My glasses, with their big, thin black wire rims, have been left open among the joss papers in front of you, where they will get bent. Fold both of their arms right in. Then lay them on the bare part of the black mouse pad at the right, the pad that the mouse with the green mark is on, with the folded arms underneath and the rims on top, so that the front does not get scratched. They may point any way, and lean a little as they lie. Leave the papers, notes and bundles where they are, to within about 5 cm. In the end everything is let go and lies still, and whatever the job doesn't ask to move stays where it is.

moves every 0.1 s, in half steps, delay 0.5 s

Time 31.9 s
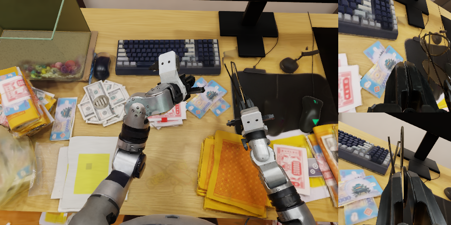C568 R552640324488507599592463514005e570632234 L515632332551555566581445483000e473630274

R544504506490506494495
R544504508490506494495
R544502508490506494495
R544500508490506494495
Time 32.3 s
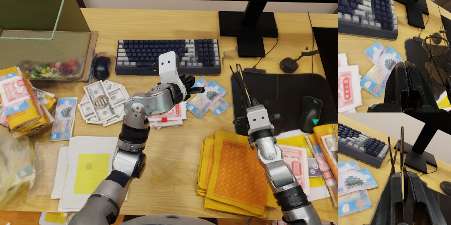C568 R557641324489513599591462515005e572630234 L515632332551555566581445483000e473630274

R544500506490506494495
R546502506490508496495
R546502506490508496495
R546500508490506494495
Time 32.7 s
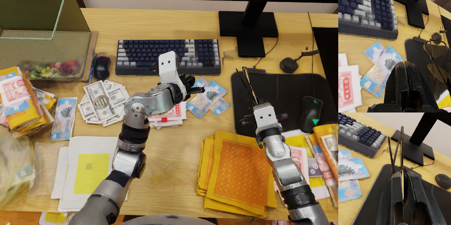C568 R562643325491520598590460516005e573627235 L515632332551555566581445483000e473630274

R546500506490506494495
R546502506490506494495
R544504504490506494495
R534502504494506496495
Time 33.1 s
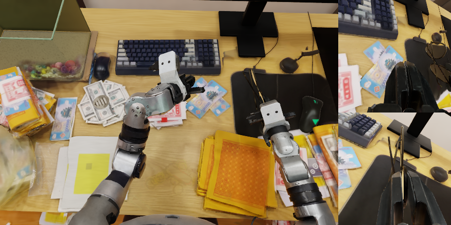C568 R568645325494528596589458518005e574625236 L515632332551555566581445483000e473630274

R532506502494506492495
R534508504493506486495
R538514504491506480495
R540512502491506480495
